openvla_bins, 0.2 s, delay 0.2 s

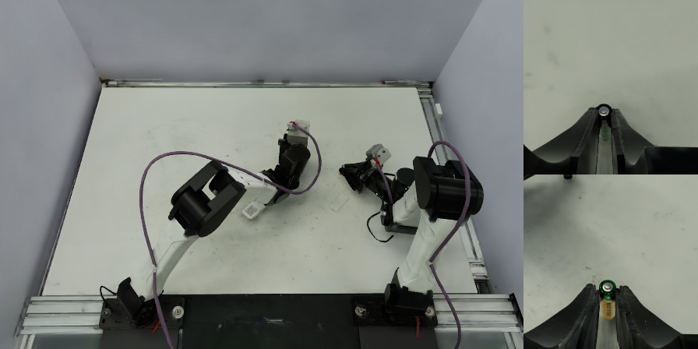R 246 -18 1059, -67 -59 46, 74 -57 34, 9. L 98 -92 1103, 15 -72 68, 99 13 -8, 9. Camera 945, -1 -51 -86

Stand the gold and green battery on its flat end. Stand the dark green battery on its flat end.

128 128 128 128 128 128 0 128 128 128 128 128 128 80
